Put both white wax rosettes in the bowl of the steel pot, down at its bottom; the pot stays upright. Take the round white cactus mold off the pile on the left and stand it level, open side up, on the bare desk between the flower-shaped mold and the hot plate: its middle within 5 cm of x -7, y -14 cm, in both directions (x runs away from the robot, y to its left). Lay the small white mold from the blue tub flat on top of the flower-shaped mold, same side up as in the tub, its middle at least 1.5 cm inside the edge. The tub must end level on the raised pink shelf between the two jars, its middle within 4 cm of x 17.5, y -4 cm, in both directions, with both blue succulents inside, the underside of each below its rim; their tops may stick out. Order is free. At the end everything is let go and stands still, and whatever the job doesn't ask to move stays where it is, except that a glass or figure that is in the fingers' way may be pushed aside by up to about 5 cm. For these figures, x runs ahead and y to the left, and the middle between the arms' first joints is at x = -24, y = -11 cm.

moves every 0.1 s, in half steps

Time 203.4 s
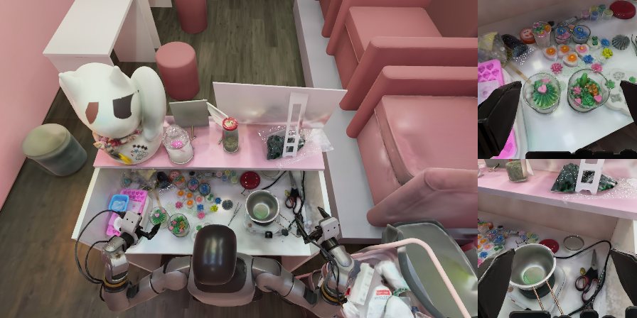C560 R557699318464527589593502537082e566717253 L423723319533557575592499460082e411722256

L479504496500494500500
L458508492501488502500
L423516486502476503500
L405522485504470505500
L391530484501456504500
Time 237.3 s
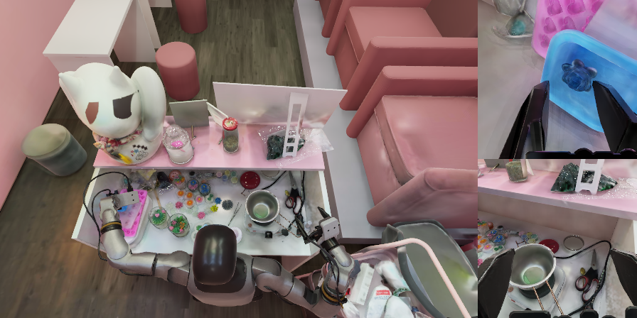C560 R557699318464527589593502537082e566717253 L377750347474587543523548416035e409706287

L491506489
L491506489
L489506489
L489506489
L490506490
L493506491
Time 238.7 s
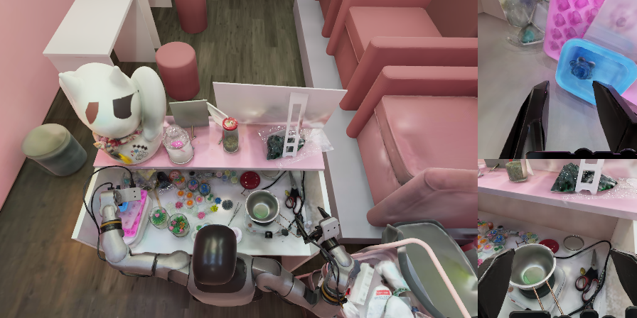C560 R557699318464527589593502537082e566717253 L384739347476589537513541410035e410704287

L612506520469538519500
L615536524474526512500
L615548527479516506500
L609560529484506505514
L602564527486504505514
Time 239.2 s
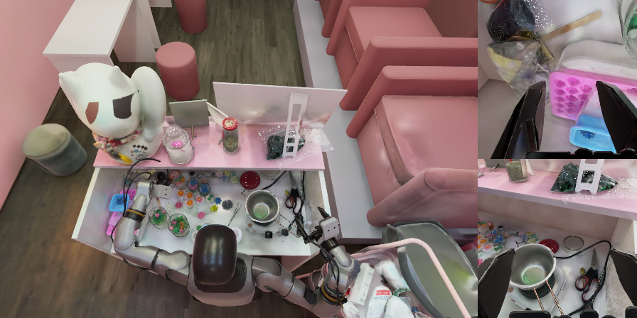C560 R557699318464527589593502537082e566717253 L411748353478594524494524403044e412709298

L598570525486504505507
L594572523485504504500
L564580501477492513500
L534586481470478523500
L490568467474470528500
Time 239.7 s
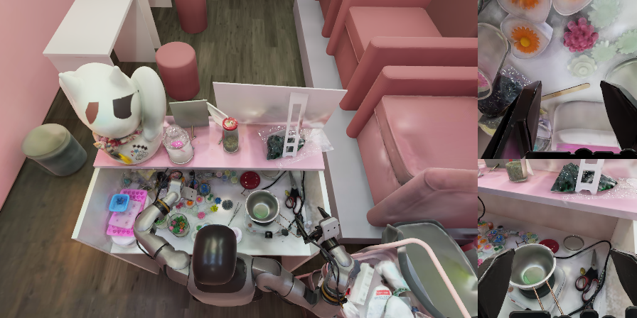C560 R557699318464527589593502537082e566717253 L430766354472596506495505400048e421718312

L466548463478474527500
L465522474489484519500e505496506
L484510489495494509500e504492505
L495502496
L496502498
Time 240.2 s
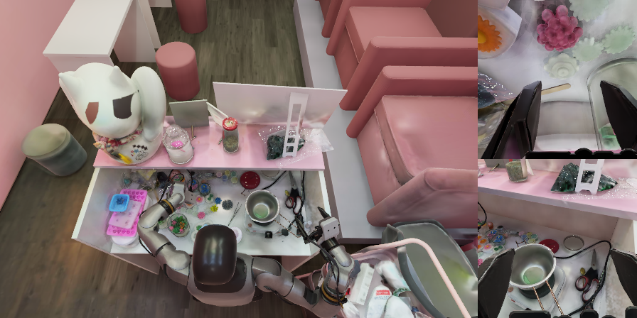C560 R557699318464527589593502537082e566717253 L426771350463593495505497400048e424719314

hold
hold
hold
hold
hold
L496514508502502506500
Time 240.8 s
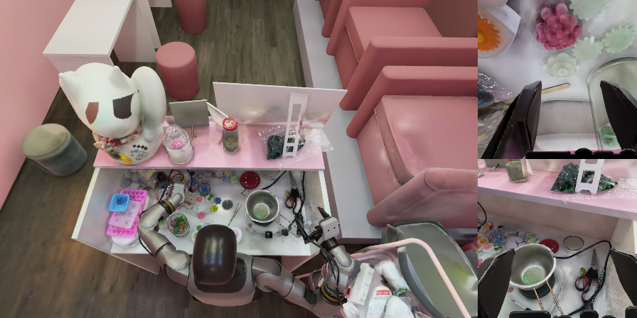C560 R557699318464527589593502537082e566717253 L426771350463593495505497400048e424719314

L493530513504504512500
L487534510503504510500
L482528504503502508500
L484524502e502498503
L488526501e506496505
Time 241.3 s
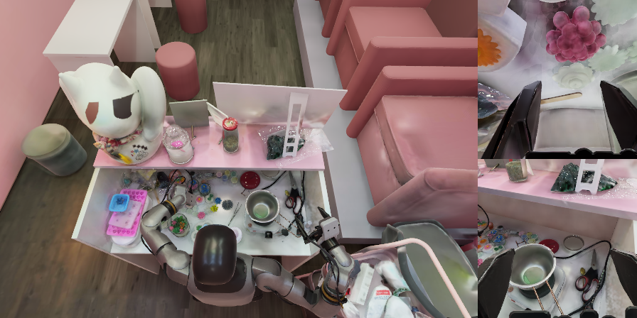C560 R557699318464527589593502537082e566717253 L424777352458591500502501400048e425722315

L494520495
L497512492
L500504497497498500460
L499502498497498500460
L499502498498500501466
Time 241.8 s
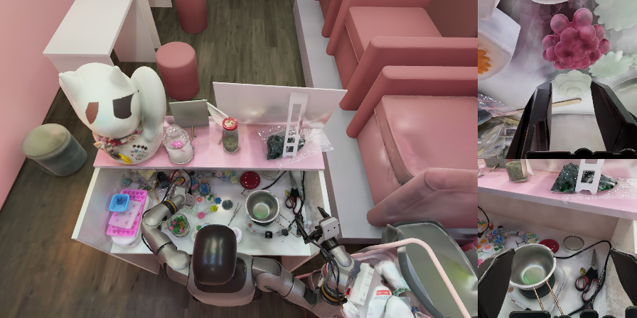C560 R557699318464527589593502537082e566717253 L423779351458591498503499400030e426721315

L502502499500502500470
L502500499500502500470
L500500497499500498471
L503490500
L506478505
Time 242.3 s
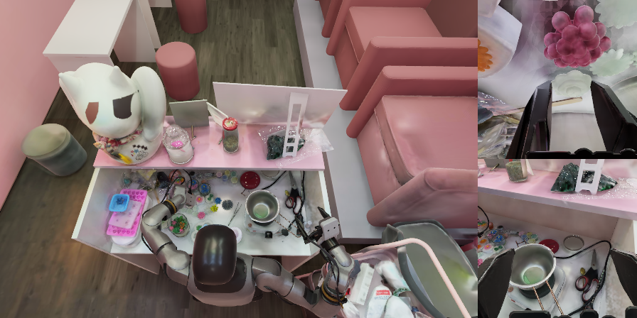C560 R557699318464527589593502537082e566717253 L423778352458591499503500400030e426720315

L516456505498498494490
L524444502495498491490
L520462497495498491490
L513484497498500494490e502482503
L505498496e501488502
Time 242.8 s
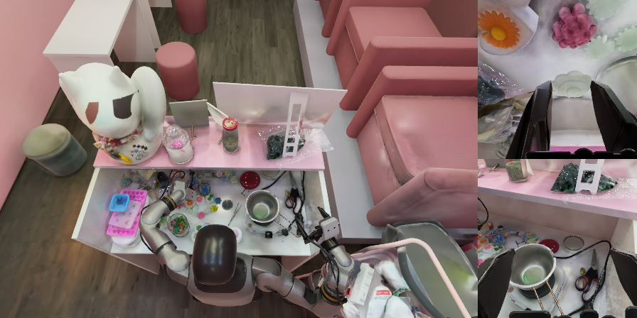C560 R557699318464527589593502537082e566717253 L426769353462593497504499400030e426716316

hold
L499504496
L499502498498500501475
L499500498500500500495
hold
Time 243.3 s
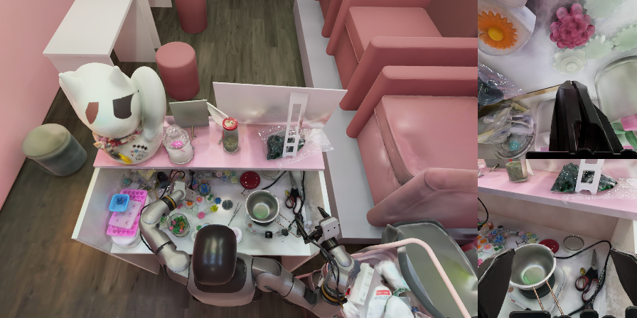C560 R557699318464527589593502537082e566717253 L426770352462592496505498400000e426715316

L500500500
hold
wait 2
L499510496500514500530
L499518493500526500530
L498526491498530501538
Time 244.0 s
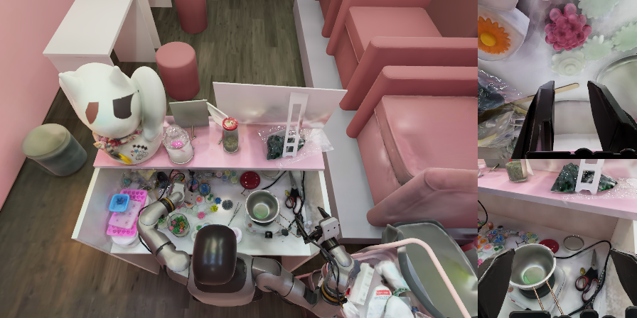C560 R557699318464527589593502537082e566717253 L426772351463593499497498400032e424715315

L498528494498528501521
L492528499501518502509
L488528501501510502500
L487528503e504504502
L487528503e506506505
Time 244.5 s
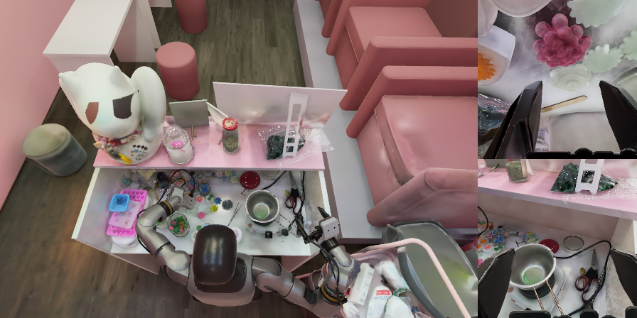C560 R557699318464527589593502537082e566717253 L424777351462593504486499401046e423717313

L493520498
L496512498
L498506497
L500504497
L499504496
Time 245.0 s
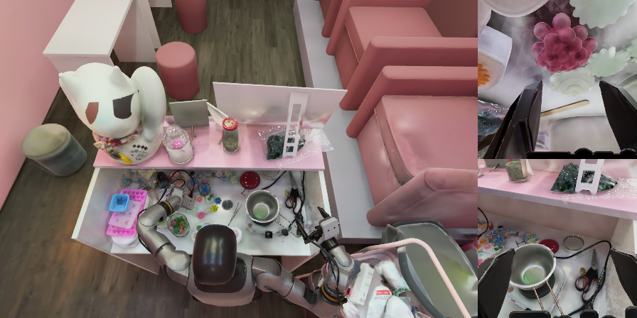C560 R557699318464527589593502537082e566717253 L423779352462593504486499401046e423717314

L499504496
L500504497
L500504497
L499504496
L501504494
L502504496
L499504496
L499504496
L500504497
L499504496
L502508493
L504512492
L502510493496500501460
L502508493496500501460
L502506493496500501468
L502506493497500500473
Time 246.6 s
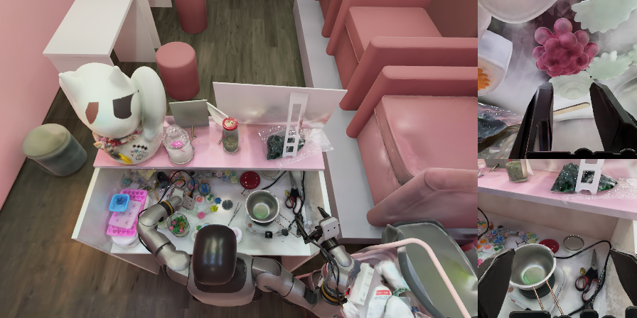C560 R557699318464527589593502537082e566717253 L423779352462593505486499401028e424717314

L502506493497500500473
L502506493497500500473
L499506493
L499506493
L499506493
L499506493
L499506493
L499506493
L501506494
L499504496
L499504496
L501504494
L501504494
L501504494
L499504496
L502494496
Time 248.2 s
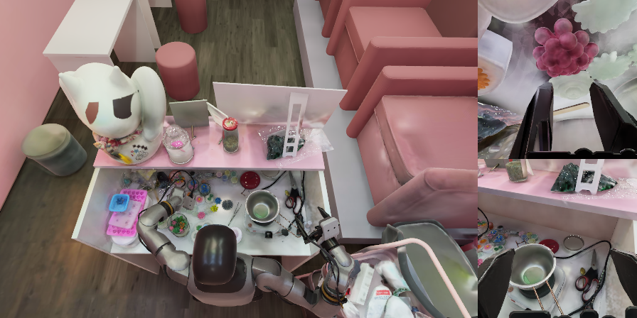C560 R557699318464527589593502537082e566717253 L423779352462592505486499401028e424717314

L503482498
L513456497496492498490
L521432504500486497490
L516446505505488496490
L509472505505494496490
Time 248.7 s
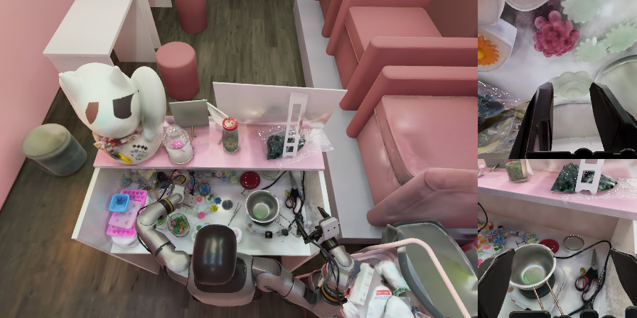C560 R557699318464527589593502537082e566717253 L426772350463593499492496400028e424714314

L503488508
L503490510
L504490512
L504490512
L504490512
L506490511
L506490511
L503492510
L502492509
L503492508
L503492508
L502492509
L502492509
L502492509
L502492509
L502492509
L502492509
L509484511507490492490
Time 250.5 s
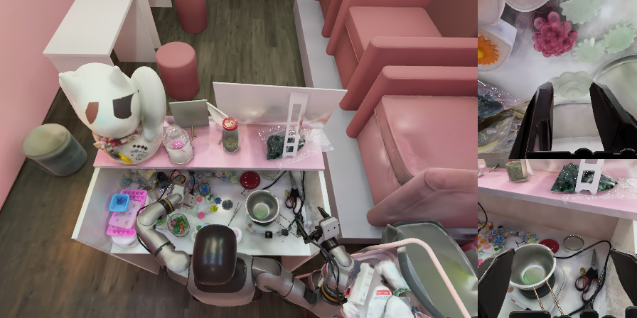C560 R557699318464527589593502537082e566717253 L426772350464593499493496400028e423713314

L514476512508480484490
L523464513512464470490
L527454515515452461490
L538450513517446454490
L545452513519446452490
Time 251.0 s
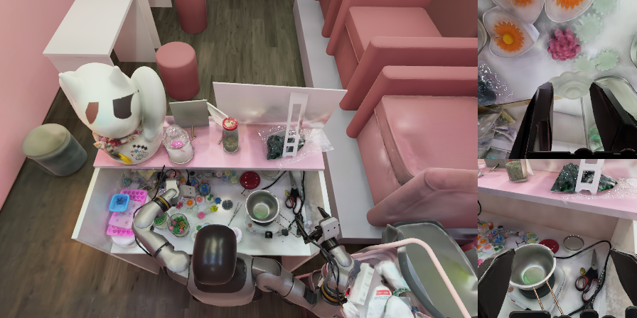C560 R557699318464527589593502537082e566717253 L432765351488599499523501403028e422711313

L583452499514476456490
L619452486509508460490e503482500
L642450478509528463490e511484511
L646450475509530465490
L644444479508526474490
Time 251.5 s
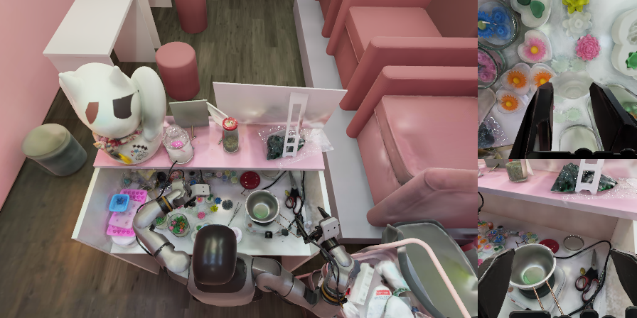C560 R557699318464527589593502537082e566717253 L457756347517599502517500402028e425709314

L640434488506520482490
L633424495505514491490
L624422500503508498490
L622426504502504499490
L622434504500504500490
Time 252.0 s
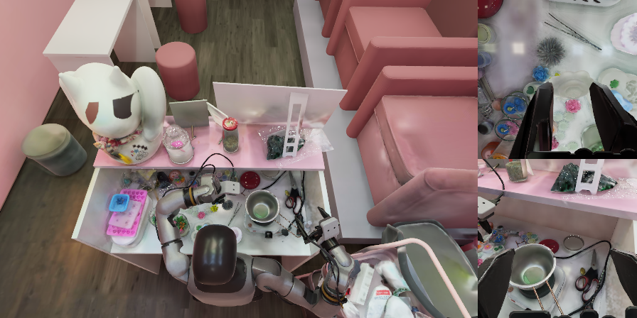C560 R557699318464527589593502537082e566717253 L489740345522597503502502400028e446701323

L624452500
L629464496502494496490
L632486494502490493490
L632496496505488491490e628494456
L608538502507490492490e603522460
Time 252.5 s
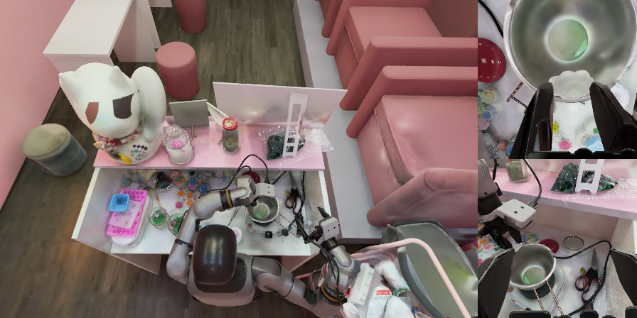C560 R557699318464527589593502537082e566717253 L520738340524597502500502400028e475699320

L582578507502490493490
L547592514502492496490
L526578520508494497490
L507556522510496500490
L502542516508498501490
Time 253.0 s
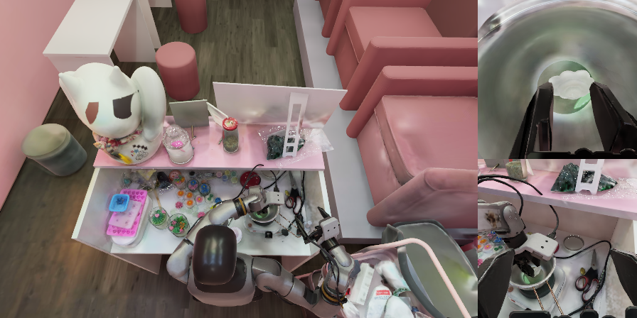C560 R557699318464527589593502537082e566717253 L530756340527596501504500400028e485709315

L498518514508498501517
L497506512507500502517
L497498510507500502513
L497498510507500502500
L496498508507500502500
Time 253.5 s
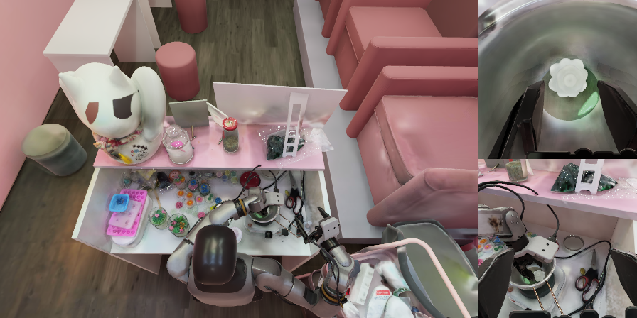C560 R557699318464527589593502537082e566717253 L530758340528596502504501400043e485710315

L496498508
L496498508
L496498508
L496498508
L496498508
L496498508
L496498508
L496498508
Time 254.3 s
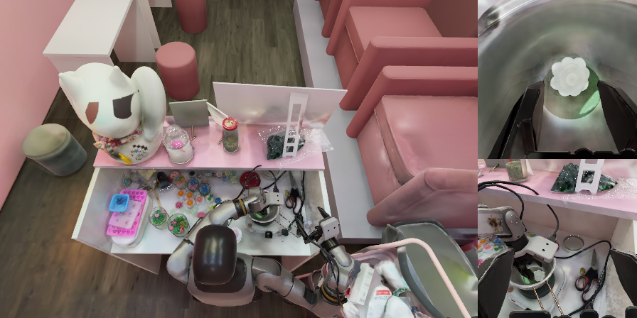C560 R557699318464527589593502537082e566717253 L530757341527596503505502400043e485710316

L498498507
L498498504
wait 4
L488468501
L478440502
L471422495
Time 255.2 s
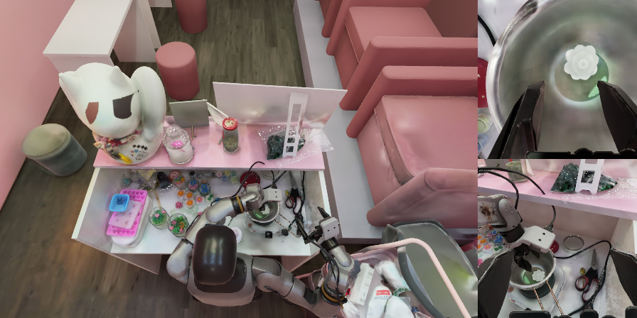C560 R557699318464527589593502537082e566717253 L527750343526596508506506400043e481706318

L473422485494502499500
L445432487492508503500
L417442494492510509500
L388468499494516515500
L379488495494520518500
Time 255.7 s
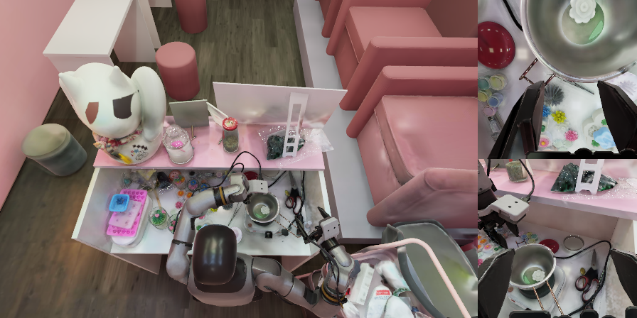C560 R557699318464527589593502537082e566717253 L508736345521598505502505400043e465697322

L382528498494512505500
L390560502492502493500
L406582502493496485500
L421582509500496480500
L429584507502486480500
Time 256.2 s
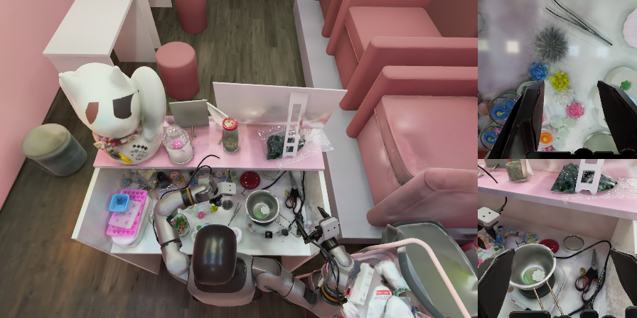C560 R557699318464527589593502537082e566717253 L481753347524597501508499400043e439708323

L431582508504476482500
L442568500503460488500
L448558498504446492500
L464538495504448495500
L470524498504456495500
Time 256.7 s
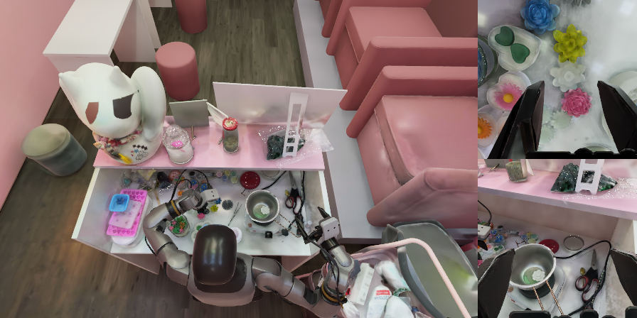C560 R557699318464527589593502537082e566717253 L466771346525596510540498409043e427723316

L488504501504476495500e489512489
L502494503501490494500e495498496
L508490501
L507496499
L509496498
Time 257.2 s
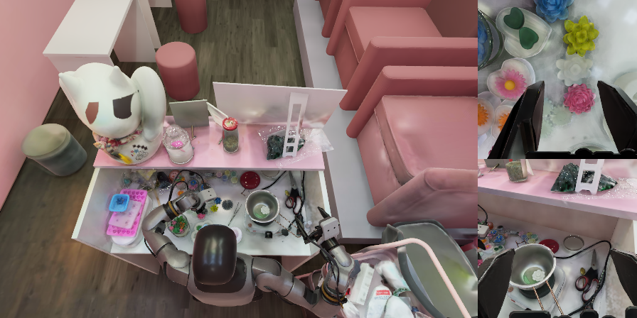C560 R557699318464527589593502537082e566717253 L465771346525596512547499412043e426724314

L509496498
L507496499
L507496499
L508496501
L508496501
L507496499
L508494501
L510494500
L516512498502502493500
L525528496501502492500
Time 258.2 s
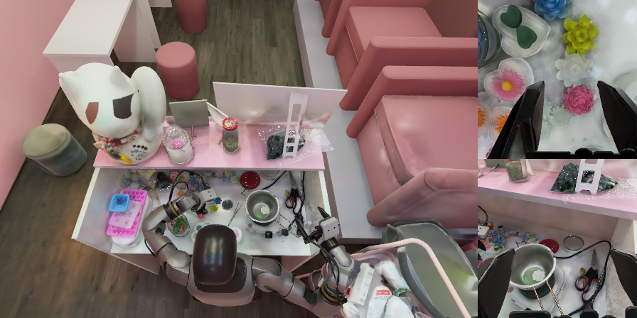C560 R557699318464527589593502537082e566717253 L465773345525596512547498412043e426725314

L524530499501502492500
L518522504502500493500
L506520508
L507524502
L505514504
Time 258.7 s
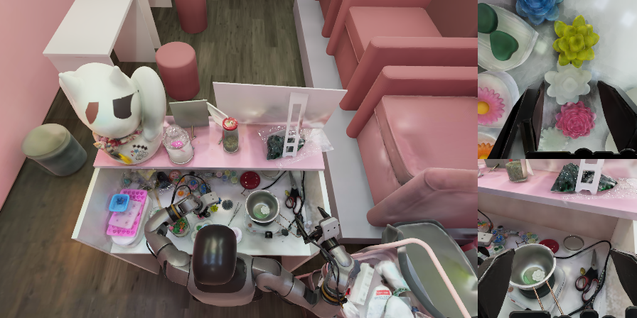C560 R557699318464527589593502537082e566717253 L467779345527595512547497412043e427729313

L507504502
L506500501500500497460
L506500501500500497460
L507500499500500497471
L504500499500500497471
L506500498500500497471
L506490501
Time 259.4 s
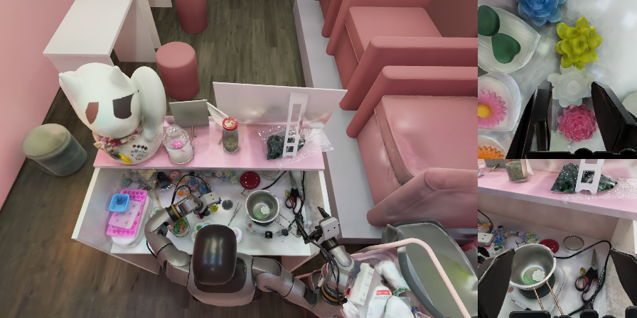C560 R557699318464527589593502537082e566717253 L467779346527595513547498412030e427729313

L502478503
L502454503e499464511
L505436504499500498490e499452516
L509456495
L507486489494500499490
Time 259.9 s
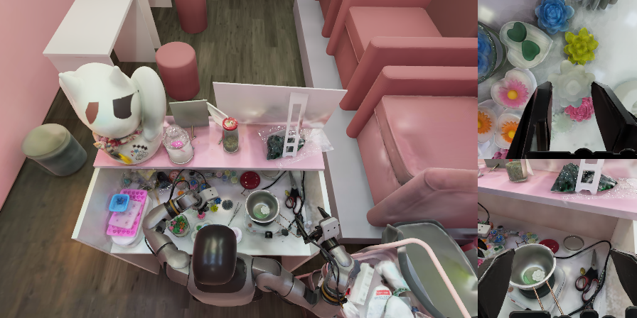C560 R557699318464527589593502537082e566717253 L466771347526596514547500412030e427723315

L505498494
L508496497
L510496497
L509494498
L509494498
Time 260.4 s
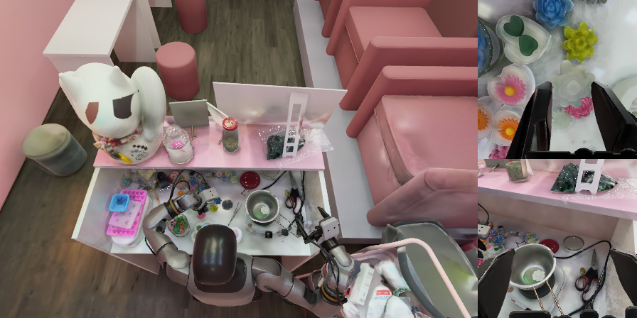C560 R557699318464527589593502537082e566717253 L466771347524596513547500412030e427723315

L512494499498502494490
L510494500
L508494501
L507496499
L506494501
L506494501
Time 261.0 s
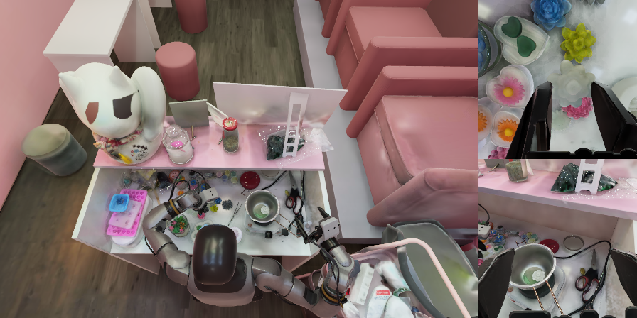C560 R557699318464527589593502537082e566717253 L466771346525596512547499412030e427722316

L508494501
L508494501
L508494501
L526478500502512496490
L541462501502524496490
L569438497500544497490
L585424495500556500490
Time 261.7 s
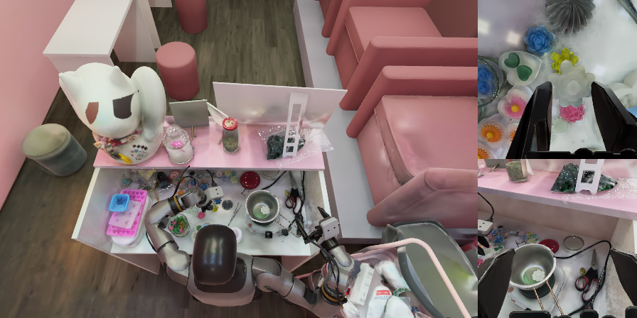C560 R557699318464527589593502537082e566717253 L474763347528596509530500405030e431715319

L589412491498552501490
L583408489497544502490
L577400485497524502490
L575396485498510504490
L582404482498502504490
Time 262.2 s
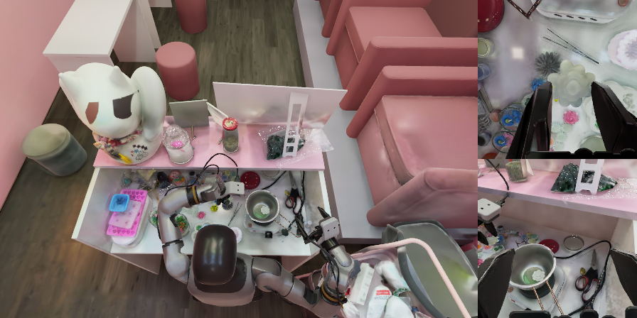C560 R557699318464527589593502537082e566717253 L493740344525597503503502400030e448698323

L592412482498500504490
L607450485496496498490
L618482492498494494490
L615526494499494488490
L608546499502494486490
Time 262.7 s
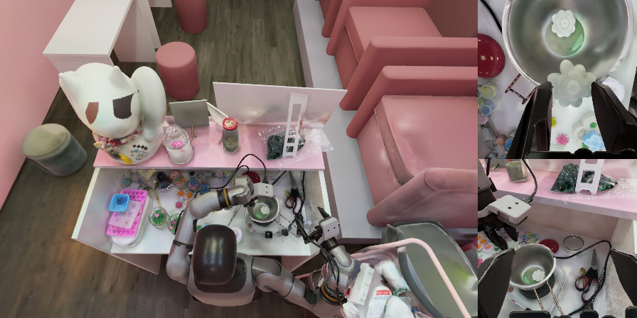C560 R557699318464527589593502537082e566717253 L518736339524597501501501400030e472694319

L562580505501494489490
L520604510499494493490
L496592508
L500566500
L504542502
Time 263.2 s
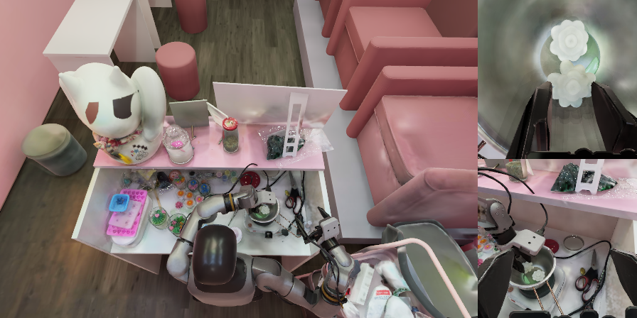C560 R557699318464527589593502537082e566717253 L522756340527596502504500400030e475708322

L506534501
L507516499502502496515
L508506497500502497515
L508498497500502497512
L506498498
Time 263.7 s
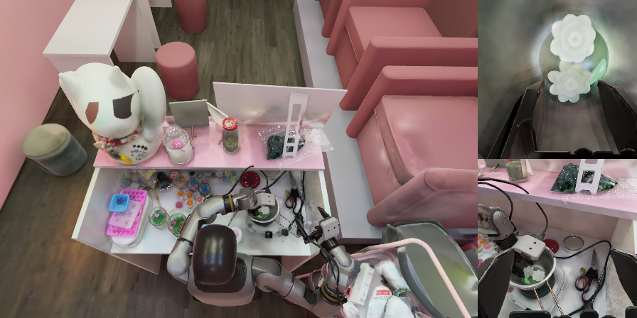C560 R557699318464527589593502537082e566717253 L522759341527596503504502400043e474711322

L506498498
L505498496
L505498496
L505498496
L506498498
L506498498
L505500496
L506500495
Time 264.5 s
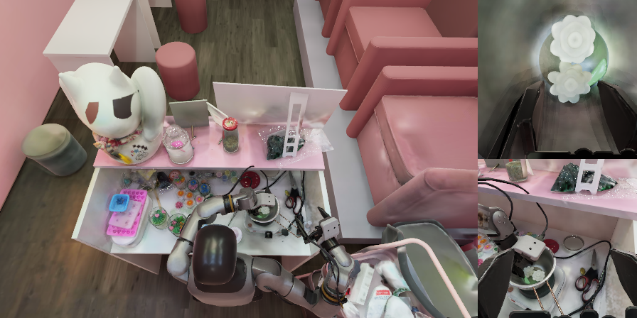C560 R557699318464527589593502537082e566717253 L522759341527596503504502400043e475711322

L505498496
L504498499
L505498496
L504498499
L505498496
L505498496
L505498496
L504498499
L508466497
L510434497
L510412497
L509414495
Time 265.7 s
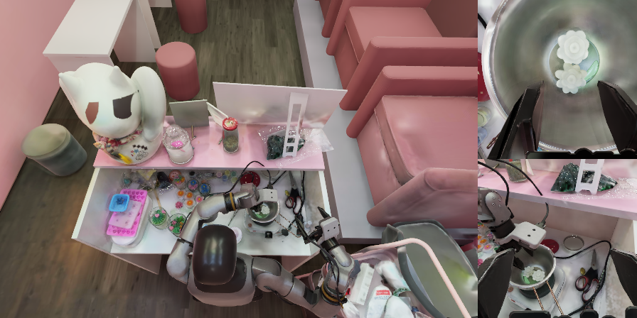C560 R557699318464527589593502537082e566717253 L523747341528596505503505400043e475703321

L467426493493502508500
L425434492494506515500
L385468493494510525500
L373498490492514529500
L380550499492504522500
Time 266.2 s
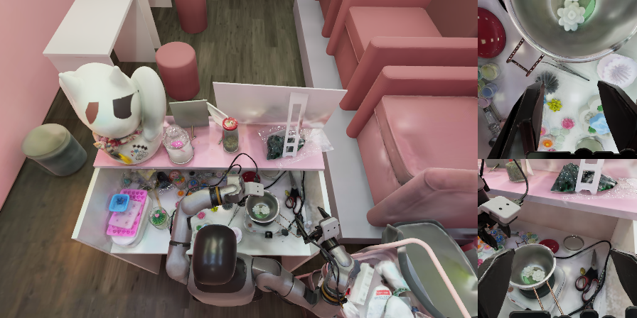C560 R557699318464527589593502537082e566717253 L503737342516599502500502400043e463694322

L395584508493494511500
L415610515494488502500
L429608522499486498500
L439600542502482499500
L441594561503478500500
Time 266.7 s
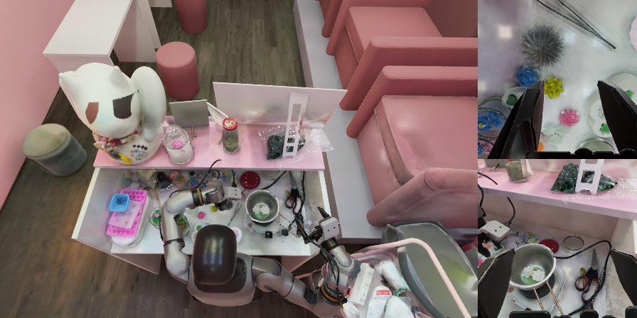C560 R557699318464527589593502537082e566717253 L484762347513599497512496401043e447708325

L452568572502476503500
L464546571501476504500
L481520548502484503500
L490508523501492502500
L495500506
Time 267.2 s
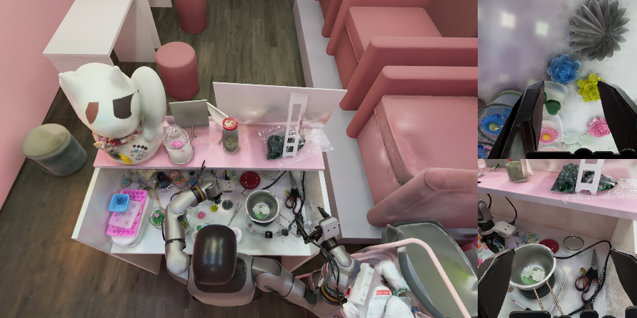C560 R557699318464527589593502537082e566717253 L478770357510599500524498403043e449713326

L498500504
hold
hold
hold
hold
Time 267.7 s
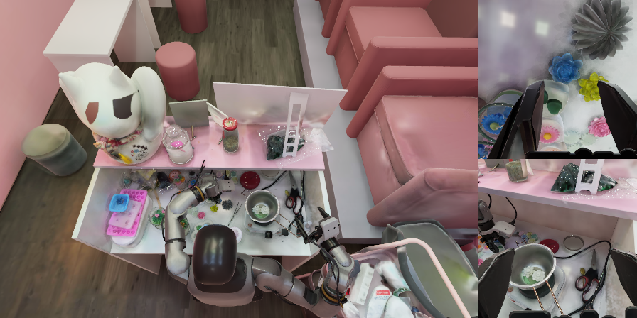C560 R557699318464527589593502537082e566717253 L478770357510599500524498403043e449714326

L504516505503500500500
L506532508
L505536506
L501526507
L499522506
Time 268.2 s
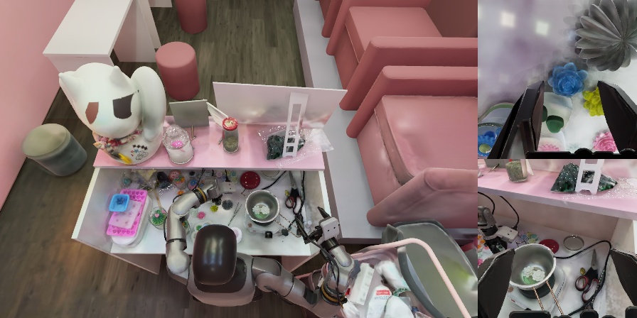C560 R557699318464527589593502537082e566717253 L479776357510599500524498403043e451717326

L502524503
L501516502
L498506501
L498500501501500502460
L498500501501500502460
